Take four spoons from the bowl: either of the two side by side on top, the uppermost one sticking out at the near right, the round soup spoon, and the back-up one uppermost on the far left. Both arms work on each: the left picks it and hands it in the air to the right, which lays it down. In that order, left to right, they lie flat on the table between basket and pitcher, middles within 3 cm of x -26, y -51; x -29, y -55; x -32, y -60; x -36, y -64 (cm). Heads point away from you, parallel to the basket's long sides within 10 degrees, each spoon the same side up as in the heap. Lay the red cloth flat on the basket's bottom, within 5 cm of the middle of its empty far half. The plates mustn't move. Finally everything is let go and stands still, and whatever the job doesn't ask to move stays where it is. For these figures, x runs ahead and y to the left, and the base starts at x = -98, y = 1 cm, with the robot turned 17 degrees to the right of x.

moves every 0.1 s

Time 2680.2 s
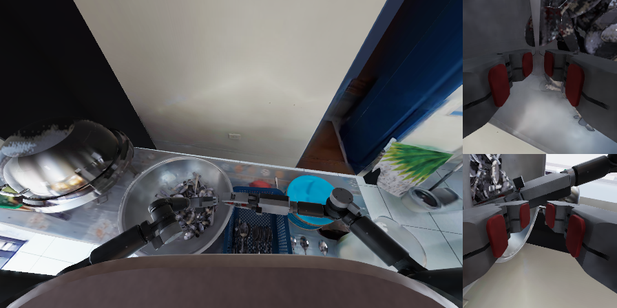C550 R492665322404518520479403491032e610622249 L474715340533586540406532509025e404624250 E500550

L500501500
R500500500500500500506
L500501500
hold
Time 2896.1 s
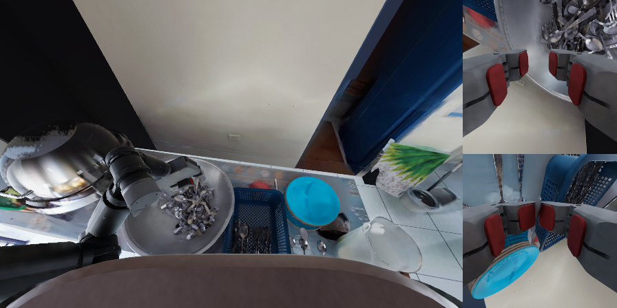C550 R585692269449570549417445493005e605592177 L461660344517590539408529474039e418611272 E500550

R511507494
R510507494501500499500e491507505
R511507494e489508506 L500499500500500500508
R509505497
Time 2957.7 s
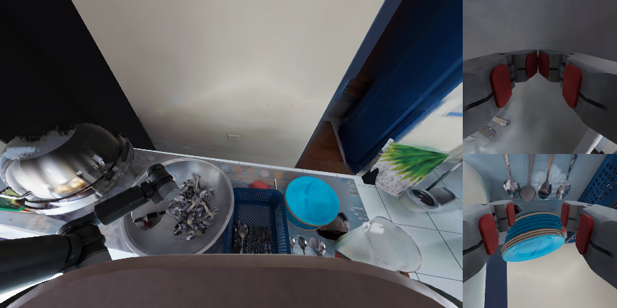C550 R600695274487576564402481502081e569587182 L396709307463591480420458457013e404610276 E500550

L500499500
hold
hold
hold
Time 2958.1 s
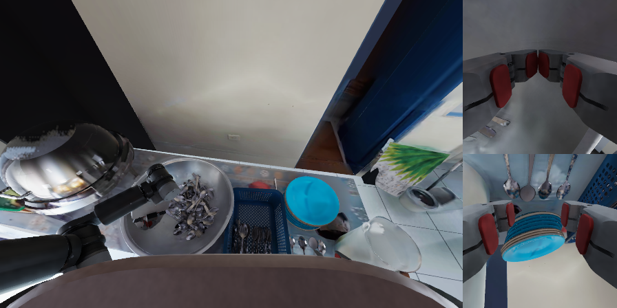C550 R600695274487576564402481502082e569587182 L396709307463591480420458457013e404610276 E500550

hold
hold
hold
hold
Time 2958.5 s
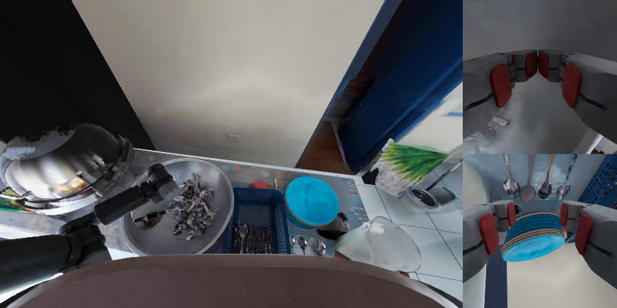C550 R600695274487576564402481502079e569587182 L396709307463591480420458457013e404610276 E500550

hold
hold
hold
hold
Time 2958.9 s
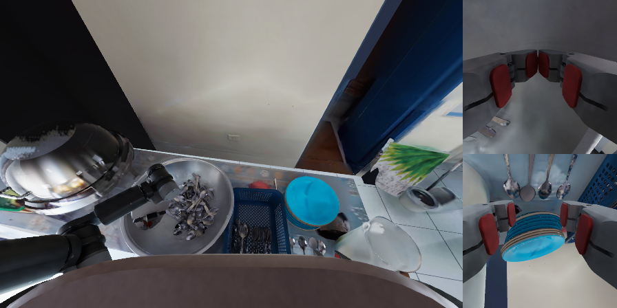C550 R600695274487576564402481502080e569587182 L396709307463591480420458457013e404610276 E500550

hold
hold
hold
hold
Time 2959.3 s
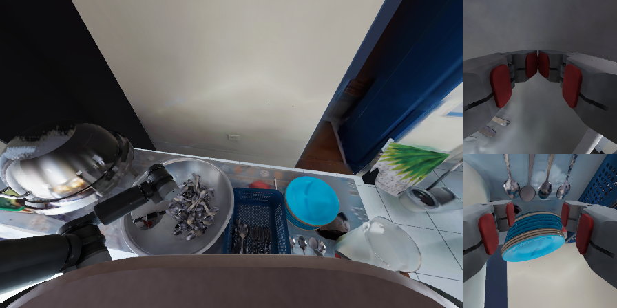C550 R600695274487576564402481502082e569587182 L396709307463591480420458457013e404610276 E500550

hold
hold
hold
hold
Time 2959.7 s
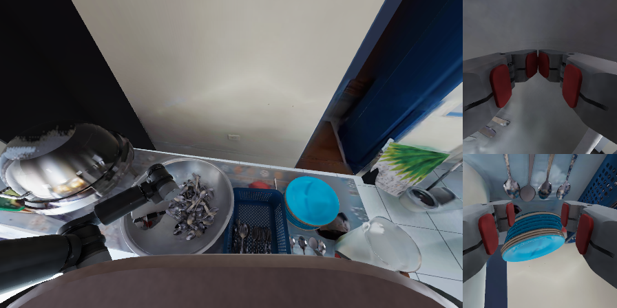C550 R600695274487576564402481502082e569587182 L396709307463591480420458457013e404610276 E500550

hold
hold
hold
hold
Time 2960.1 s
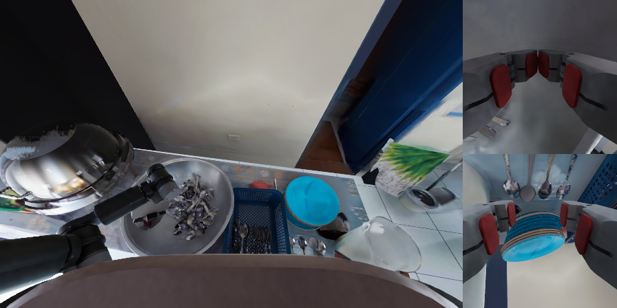C550 R600695274487576564402481502079e569587182 L396709307463591480420458457013e404610276 E500550

hold
hold
hold
hold
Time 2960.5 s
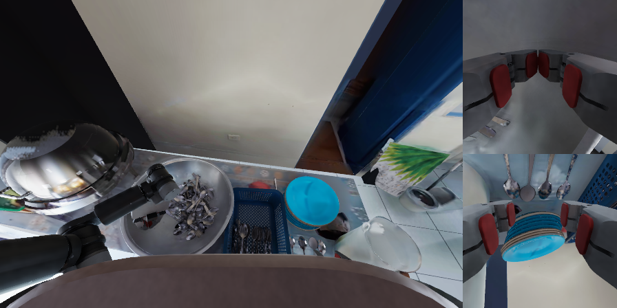C550 R600695274487576564402481502081e569587182 L396709307463591480420458457013e404610276 E500550

hold
hold
hold
hold
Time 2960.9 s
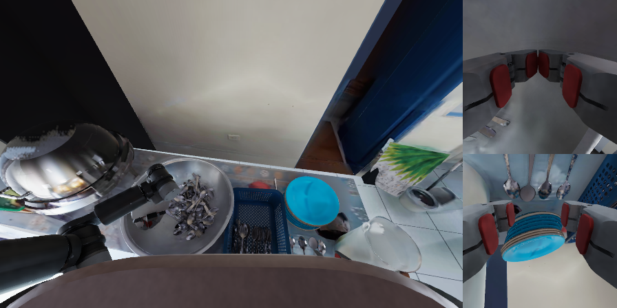C550 R600695274487576564402481502082e569587182 L396709307463591480420458457013e404610276 E500550

hold
hold
hold
hold
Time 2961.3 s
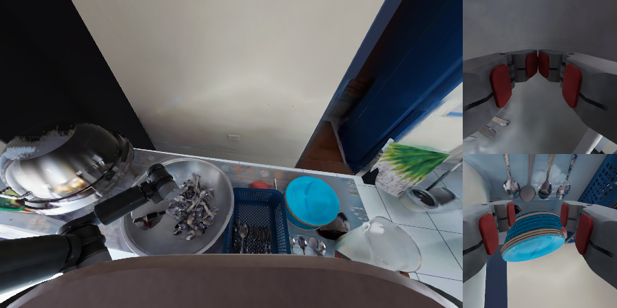C550 R600695274487576564402481502079e569587182 L396709307463591480420458457013e404610276 E500550

hold
L498499500
L496499501
L495500501
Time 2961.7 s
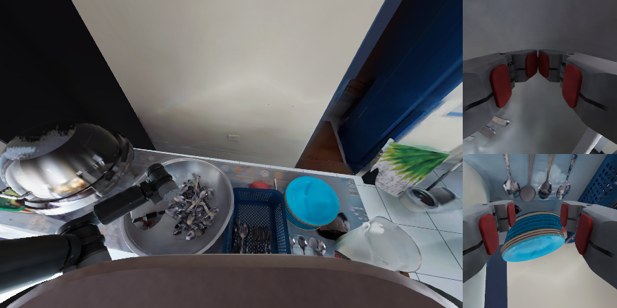C550 R600695274487576564402481502079e569587182 L396709307463591480420458458013e404610276 E500550

L494500500
L494499500
L495499501
L495500501
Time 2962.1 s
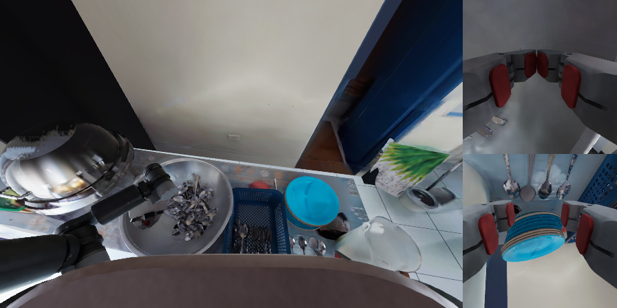C550 R600695274487576564402481502081e569587182 L393709308463591480420458457013e402610276 E500550

L495500500
L496499500
L497499500
L496500500
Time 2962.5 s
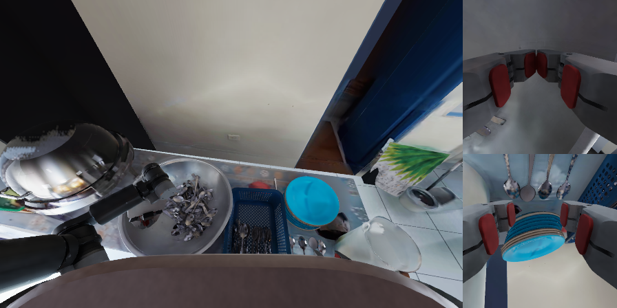C550 R600695274487576564402481502079e569587182 L392709308463591481420458457013e401610276 E500550

L496500500
L497500500
L497500500
L497499500
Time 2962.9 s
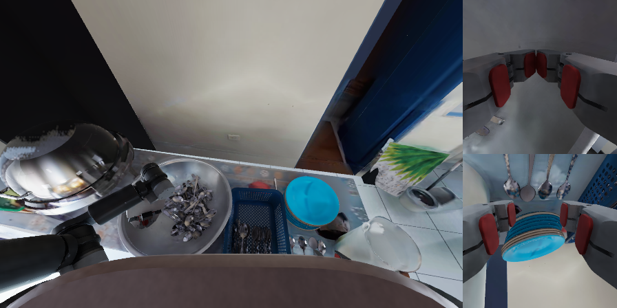C550 R600695274487576564402481502080e569587182 L391709308463591481420458457013e401610276 E500550

L497499500
L497500500
L497500500
L497500500
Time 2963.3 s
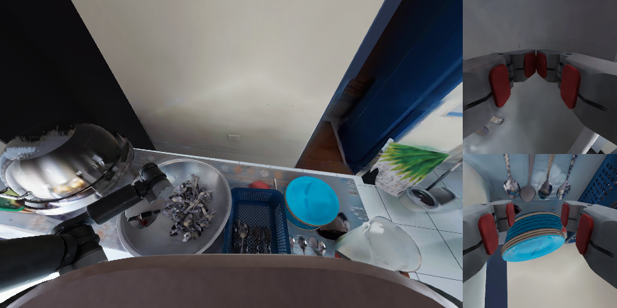C550 R600695274487576564402481502082e569587182 L390709308463591481420458458013e400610276 E500550

L497500500
hold
L498499500
L497499500
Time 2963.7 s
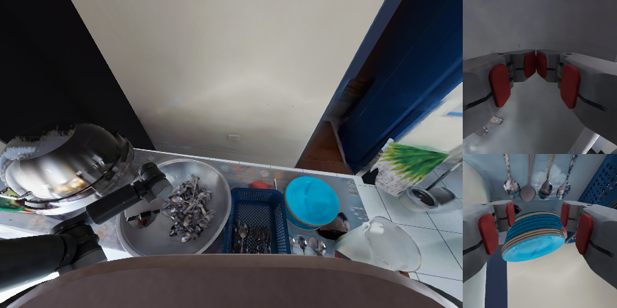C550 R600695274487576564402481502080e569587182 L389709308463591481420458458013e399610276 E500550

L497500500
L497500500
L498499499
hold
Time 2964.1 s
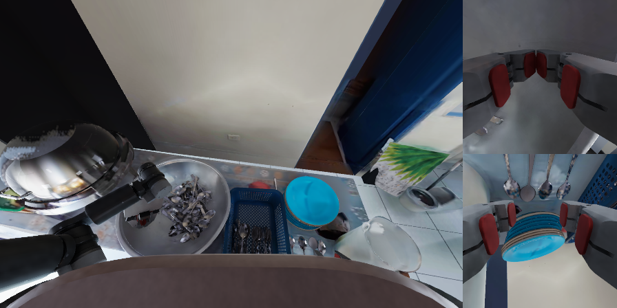C550 R600695274487576564402481502078e569587182 L388709308463591481420458458013e399610276 E500550

hold
hold
hold
hold
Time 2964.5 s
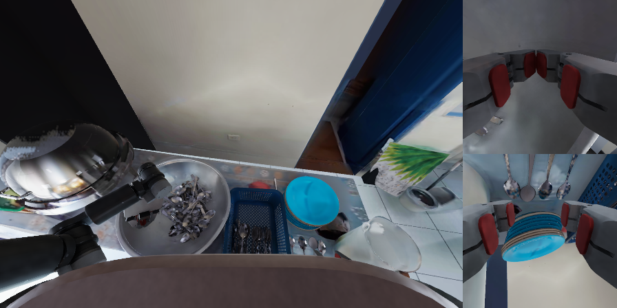C550 R600695274487576564402481502081e569587182 L388709308463591481420458458013e399610276 E500550

hold
hold
hold
hold
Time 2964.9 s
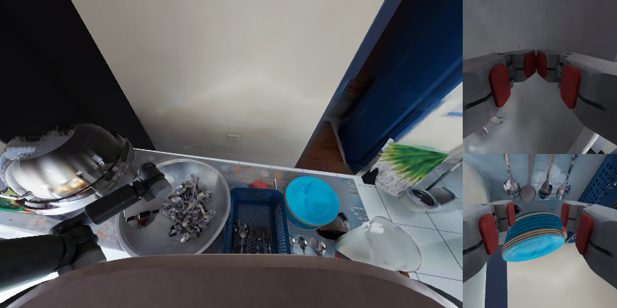C550 R600695274487576564402481502081e569587182 L388709308463591481420458458013e399610276 E500550

hold
hold
hold
hold
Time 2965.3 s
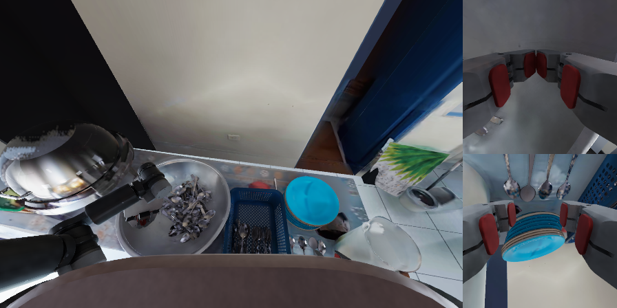C550 R600695274487576564402481502080e569587182 L388709308463591481420458458013e399610276 E500550

hold
hold
hold
hold
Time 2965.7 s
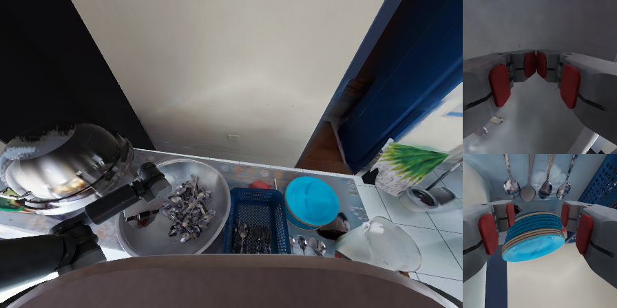C550 R600695274487576564402481502082e569587182 L388709308463591481420458458013e399610276 E500550

hold
hold
hold
hold
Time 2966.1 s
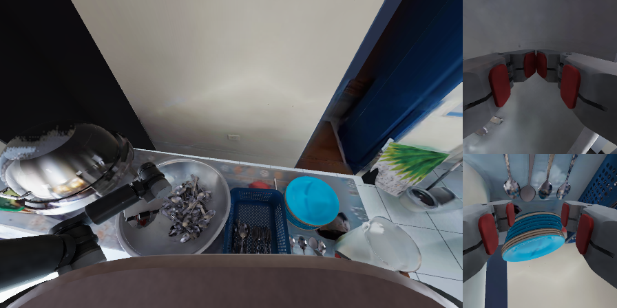C550 R600695274487576564402481502082e569587182 L388709308463591481420458458013e399610276 E500550

hold
hold
hold
hold
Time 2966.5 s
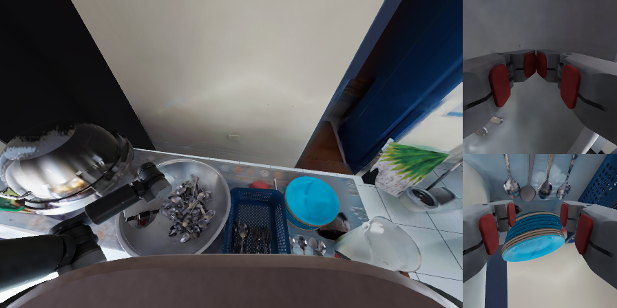C550 R600695274487576564402481502080e569587182 L388709308463591481420458458013e399610276 E500550

hold
hold
hold
hold
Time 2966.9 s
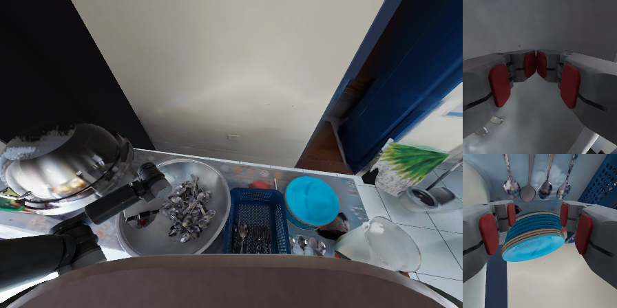C550 R600695274487576564402481502079e569587182 L388709308463591481420458458013e399610276 E500550

hold
hold
hold
hold
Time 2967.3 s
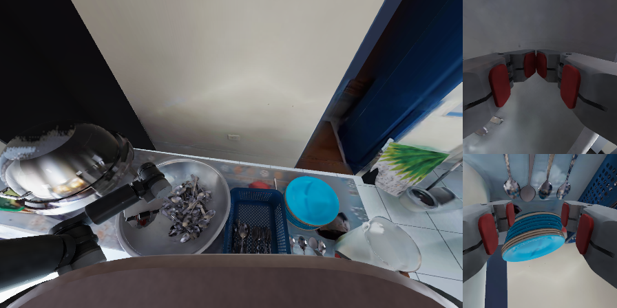C550 R600695274487576564402481502082e569587182 L388709308463591481420458458013e399610276 E500550

hold
hold
hold
hold
